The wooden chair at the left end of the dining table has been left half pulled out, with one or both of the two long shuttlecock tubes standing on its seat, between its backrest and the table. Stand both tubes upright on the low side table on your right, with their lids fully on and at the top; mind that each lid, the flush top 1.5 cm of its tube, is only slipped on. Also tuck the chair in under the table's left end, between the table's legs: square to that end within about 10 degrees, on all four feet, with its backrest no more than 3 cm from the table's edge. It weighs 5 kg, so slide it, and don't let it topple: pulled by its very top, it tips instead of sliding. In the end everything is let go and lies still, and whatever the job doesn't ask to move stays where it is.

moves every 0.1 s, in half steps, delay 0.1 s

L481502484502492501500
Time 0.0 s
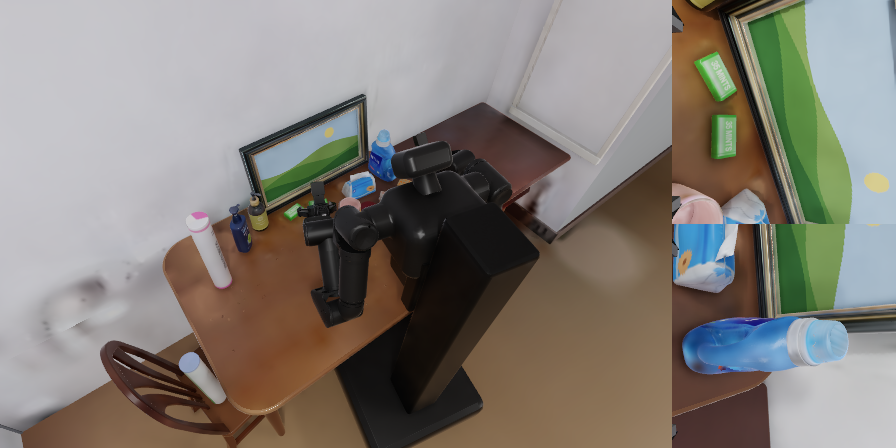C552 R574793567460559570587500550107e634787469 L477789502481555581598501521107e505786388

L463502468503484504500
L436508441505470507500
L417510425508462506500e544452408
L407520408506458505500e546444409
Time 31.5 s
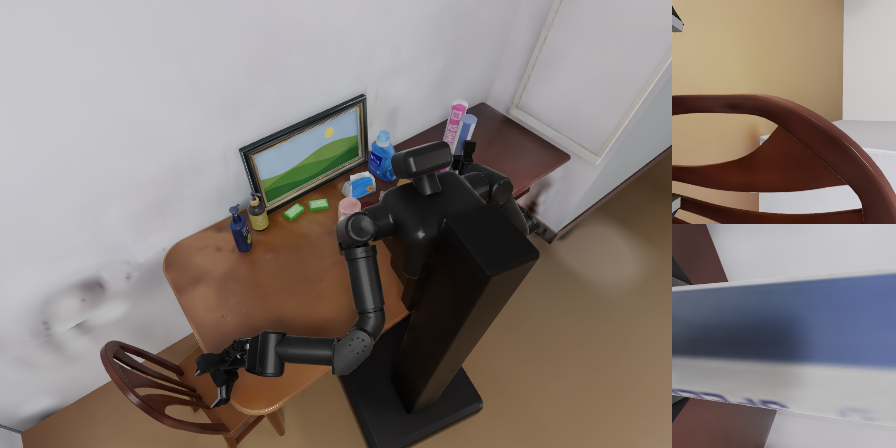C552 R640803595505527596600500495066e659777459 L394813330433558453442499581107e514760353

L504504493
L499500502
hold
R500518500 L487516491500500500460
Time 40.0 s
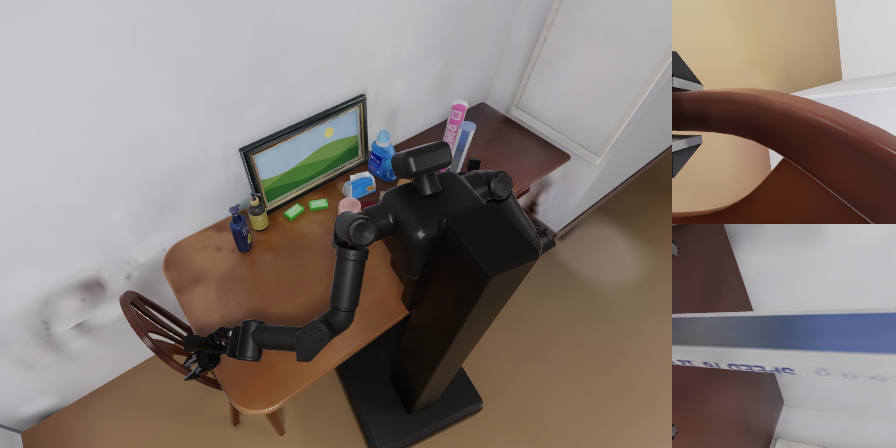C552 R639803569505526597600500494107e661771435 L371834356426556463457503590033e490770366

L506512559504510497490
L506512559504510497490
L506512559504510497490
L508512560505510498490
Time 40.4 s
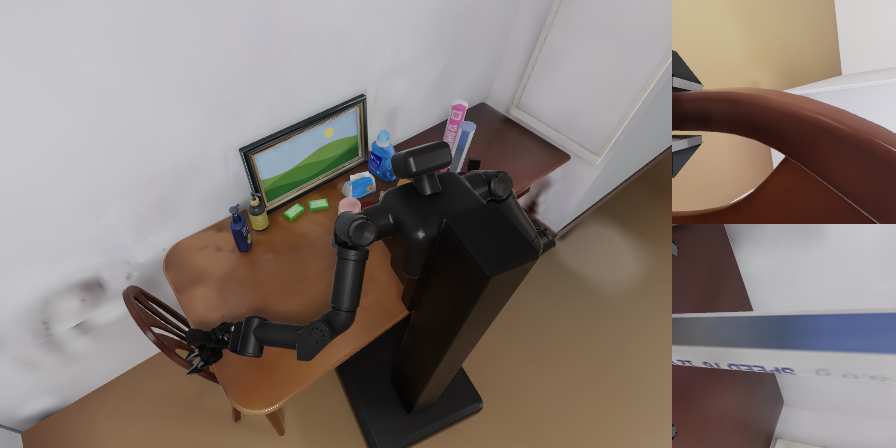C552 R639803569505526597600500494107e661771435 L372834361425556464459503591033e491770367

L508512560505508498490
L508510560504508497490
L506510559504508497490
L506510559505508498490
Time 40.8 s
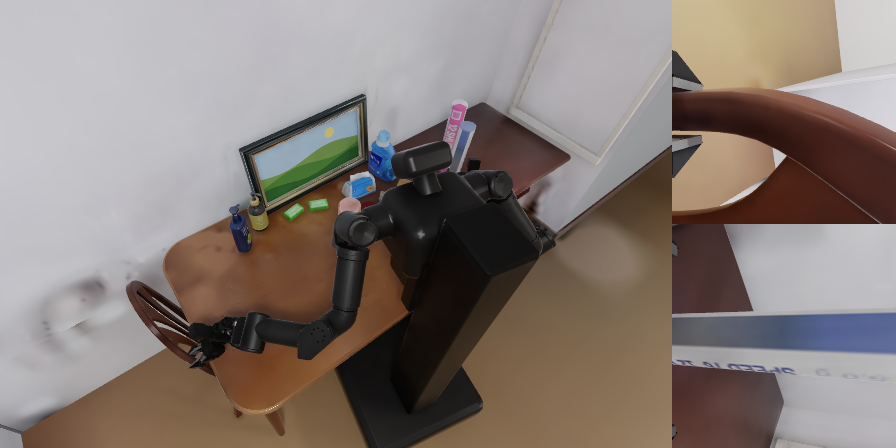C552 R639803569505526597600500494107e661771435 L373834366425556465459503591033e492771367

L506512555505508498490
L507512553504508497490
L508512538504506497490
L507512526504506497490
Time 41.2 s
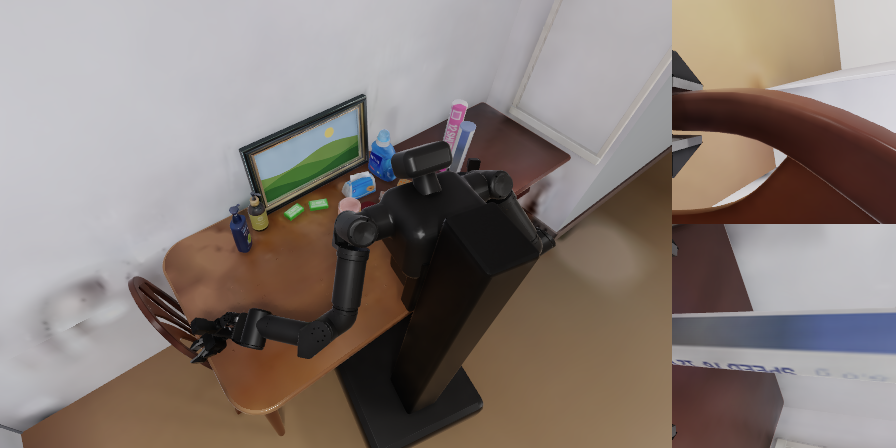C552 R639803569505526597600500494107e661771435 L373834369425556465460503592033e492772368

L505512521504506497490
L505510516504508497490
L506508514504508497490
L505504512504506497490
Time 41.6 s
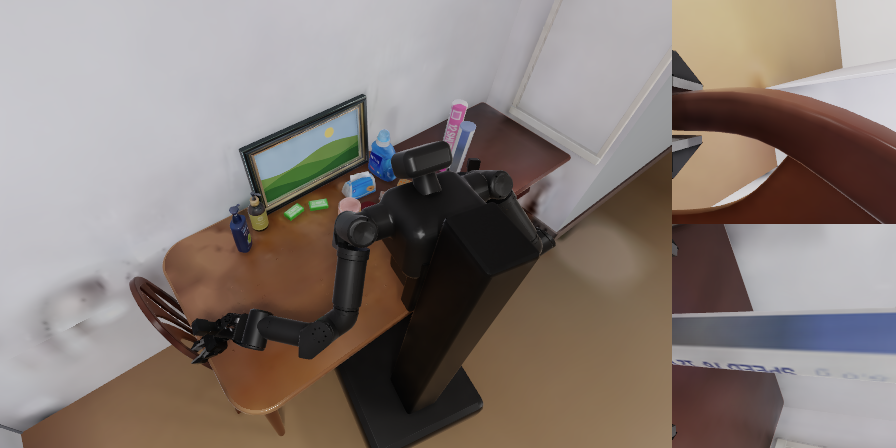C552 R639803569505526597600500494107e661771435 L375835368425557466461503592033e493772367

L501502516503506499490
L499500520
L498500521
L498500521
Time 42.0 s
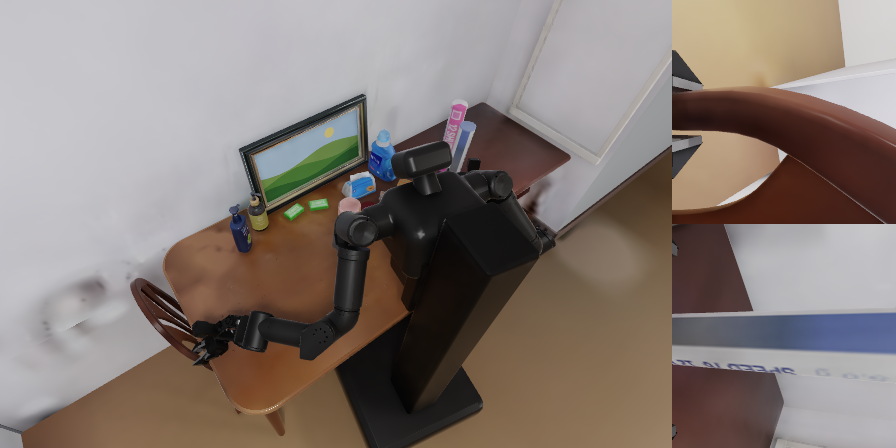C552 R639803569505526597600500494107e661771435 L375835368425557467461503592034e494771367

L498500521
L498500521
L498500521
L498500521
L496500521
L496500521
L498500521
L498500521
L496500521
L496500521
L495502527
L494502535
L491504540
L492506543
L495508545504506497490
L499510547504506497490
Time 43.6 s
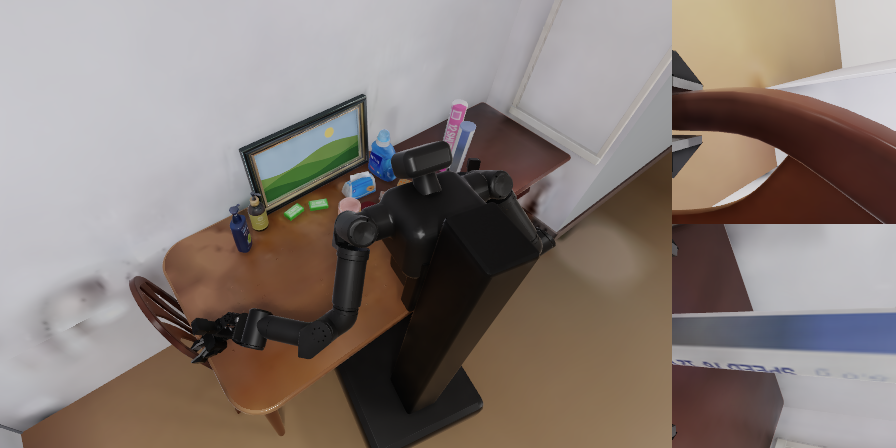C552 R639803569505526597600500494107e661771435 L374834369425556466460503592033e492772368

L499512551504508497490
L499514555505510498490
L502516557506512496490
L502516557504512496490
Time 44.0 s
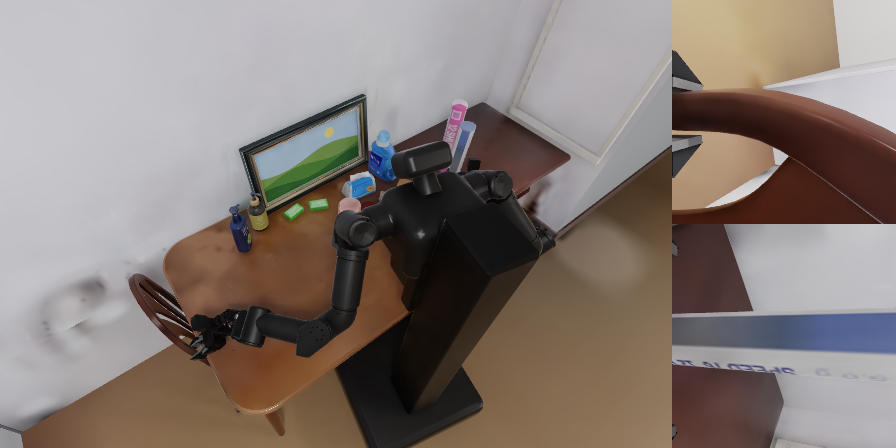C552 R639803569505526597600500494107e661771435 L373834372424555466461503592033e491773369

L503514555504510496490
L503514551504508497490
L507514539504508497490
L508514533504508496490
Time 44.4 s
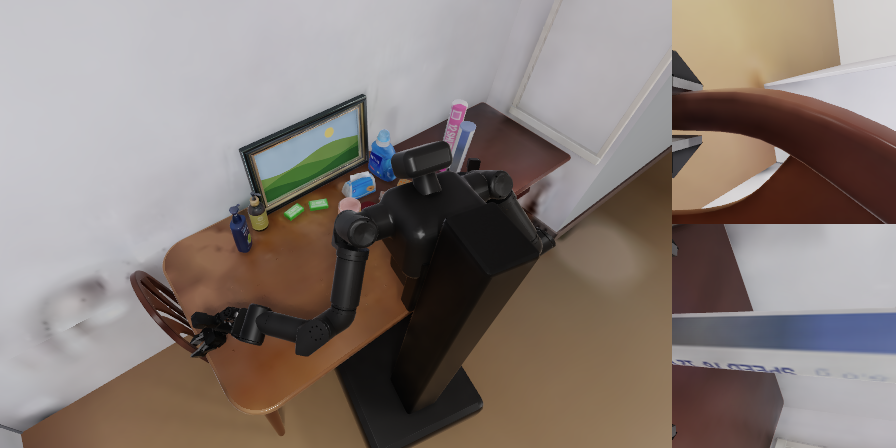C552 R639803569505526597600500494107e661771435 L372834374424555466461503592033e491773370

L508514529506508496490
L510512525506508496490
L510510521504508497490
L500500500500500500490
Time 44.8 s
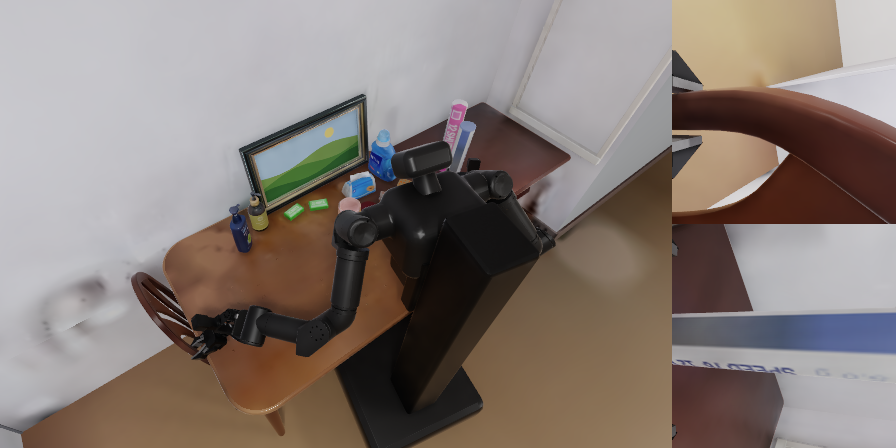C552 R639803569505526597600500494107e661771435 L373835373424556466462504592034e491773369

L500500500500500500490
L499500506
L499500506
L499500506
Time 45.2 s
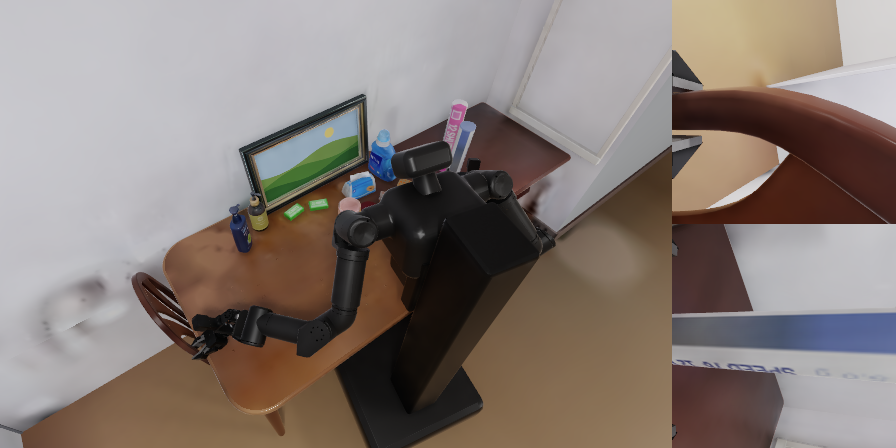C552 R639803569505526597600500494107e661771435 L374835373425556466461503592034e492773369

L499500506
L499500506500502500533
L499500506500502500533
L500500504500502500528
L501500498500500500510
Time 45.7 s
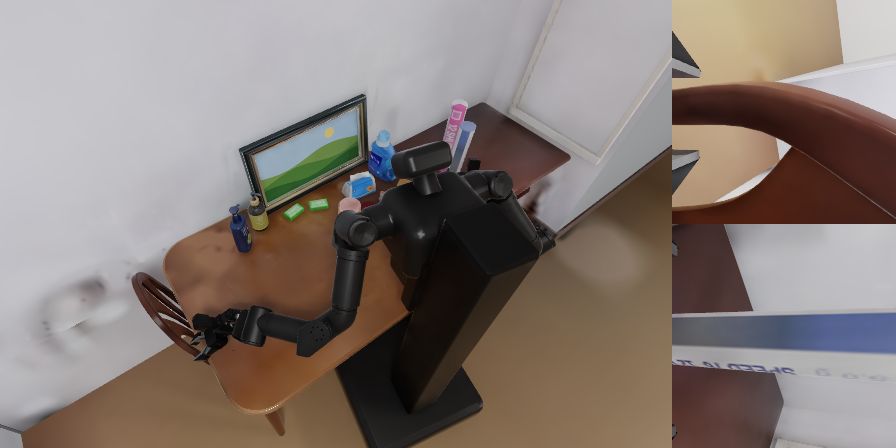C552 R639803569505526597600500494107e661771435 L373835374424556467462503593060e492773369

hold
hold
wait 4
L512488506
L526476511
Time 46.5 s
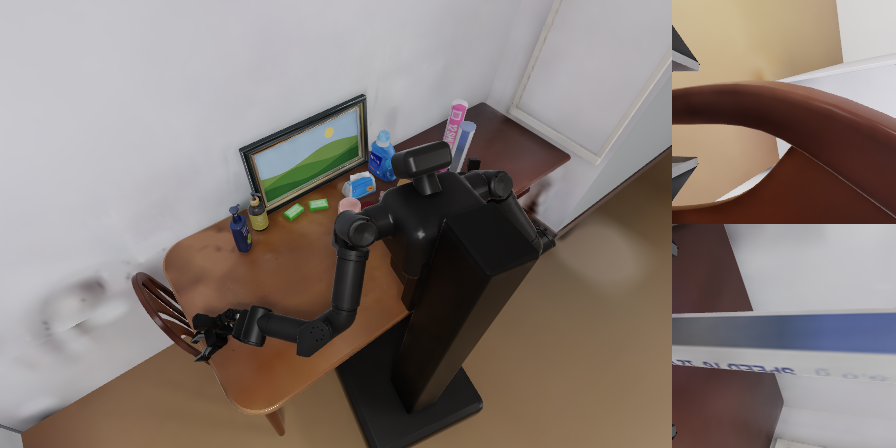C552 R639803569505526597600500494107e661771435 L374834374424556467462503593065e494772368

L544460520
L556448526
L566436538500500500540
L569430546500500500540
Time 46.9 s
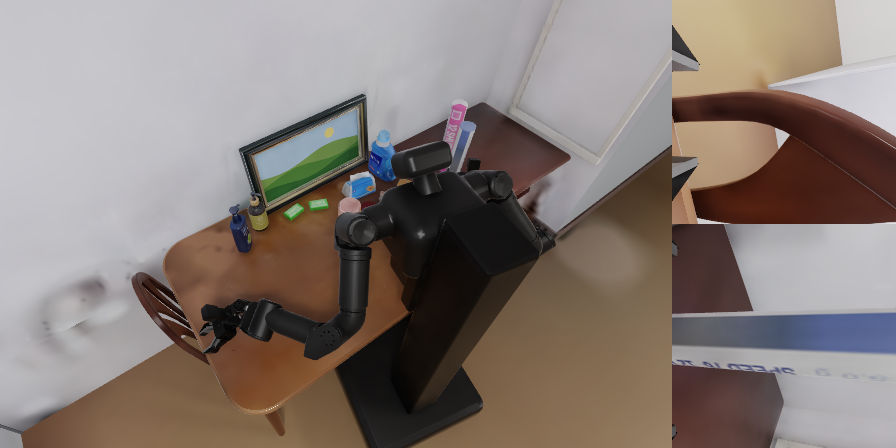C552 R639803569505526597600500494107e661771435 L384826379425557466462504592071e500771364

L568426552502502501530
L565426553501502503511e530468468
L557434547e514464467
L552446544
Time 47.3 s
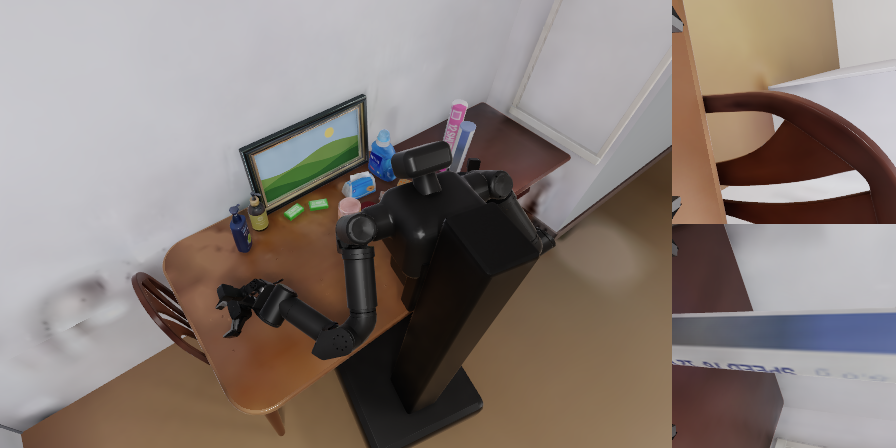C552 R639803569505526597600500494107e661771435 L398811388425556466461503592107e508767359

L537460532
L527474522
L515488510e496484487
L504498504e490484488
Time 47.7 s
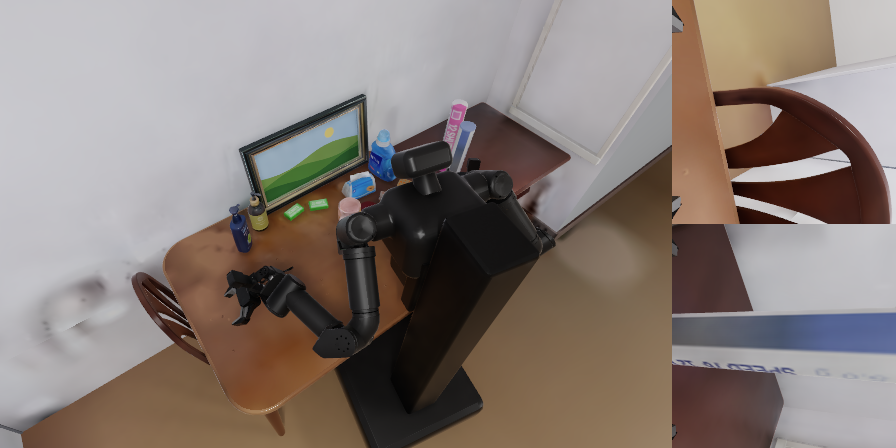C552 R639803569505526597600500494107e661771435 L405804394424556467462503592107e510764356

hold
hold
hold
hold
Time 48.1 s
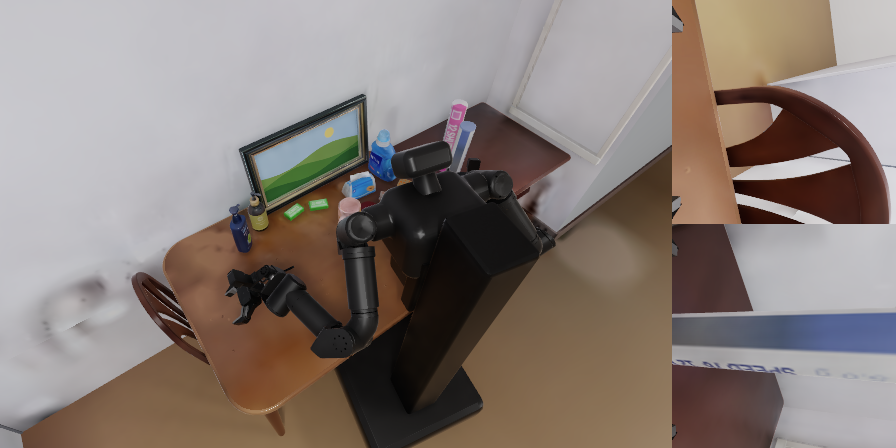C552 R639803569505526597600500494107e661771435 L405803394424556467462503592107e509762355

hold
hold
hold
hold
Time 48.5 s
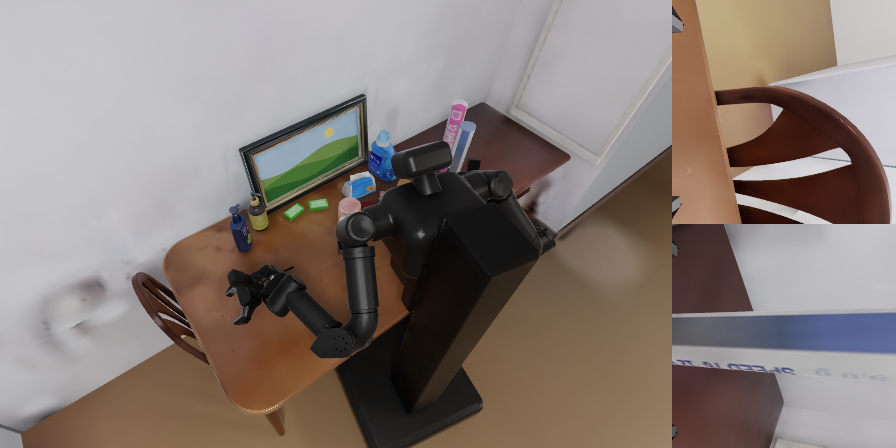C552 R639803569505526597600500494107e661771435 L405803394424556467462503592107e509762355

hold
hold
hold
hold
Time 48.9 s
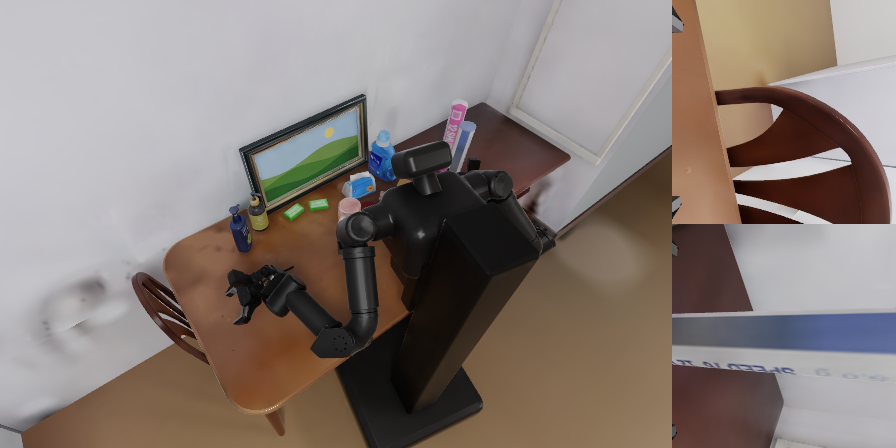C552 R639803569505526597600500494107e661771435 L405803394424556467462503592107e509762355

hold
hold
hold
hold
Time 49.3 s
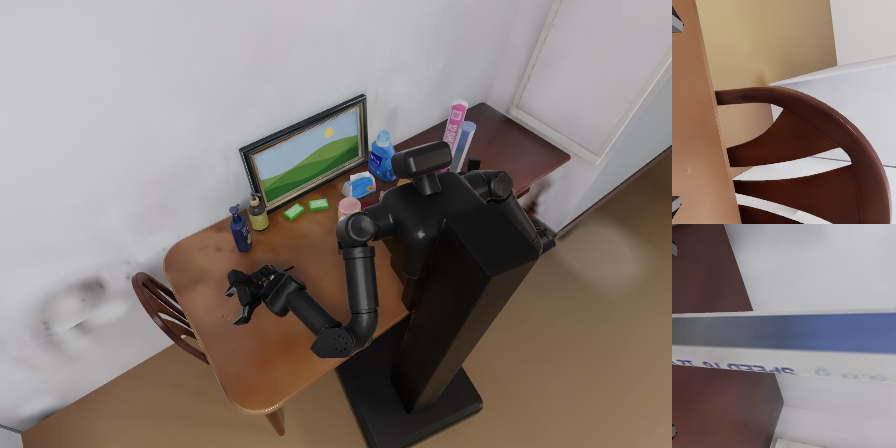C552 R639803569505526597600500494107e661771435 L405803394424556467462503592107e509762355

done
